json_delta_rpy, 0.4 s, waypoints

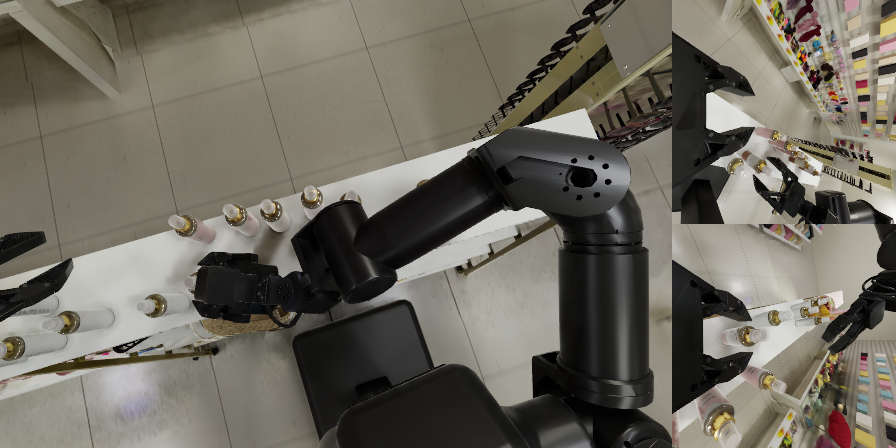R 328 253 110, 30 74 -60, 93 -38 0, 60. L 431 435 203, 43 -66 -61, -84 -55 0, 60. Camera 242 31 794, 17 -5 -98, -29 -96 0

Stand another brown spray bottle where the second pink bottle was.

{"right": {"position": {"x": -2.1, "y": -87.6, "z": 61.9}, "rotation": {"roll": 0.1, "pitch": -0.4, "yaw": 0.7}, "grip": 0.59}, "left": {"position": {"x": -0.1, "y": 0.6, "z": 0.1}, "rotation": {"roll": 0.0, "pitch": 0.0, "yaw": 0.1}, "grip": 0.60}}
